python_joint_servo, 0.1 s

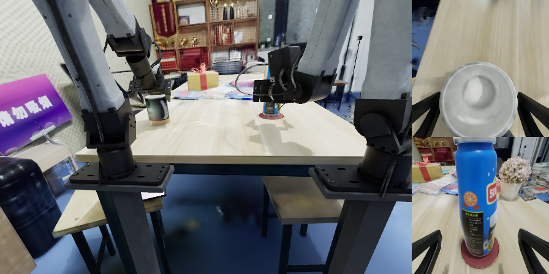R joints 35 98 18 67 41 9, 354 -133 106, 98 -11 -16, -11 -99 -1, 98. L joints 7 78 41 -14 0 -1, 348 291 92, 63 7 -77, 12 -99 1, 97. Camera -314 14 231, 91 13 -40, 12 -99 -6
right.servo_j([0.615, 1.714, 0.321, 1.174, 0.716, 0.156])
right.gripper.move(0.098)
left.servo_j([0.121, 1.354, 0.723, -0.252, 0.005, -0.010])
left.gripper.move(0.097)

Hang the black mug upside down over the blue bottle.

right.servo_j([0.628, 1.722, 0.295, 1.188, 0.722, 0.149])
left.servo_j([0.121, 1.402, 0.723, -0.226, 0.010, -0.003])
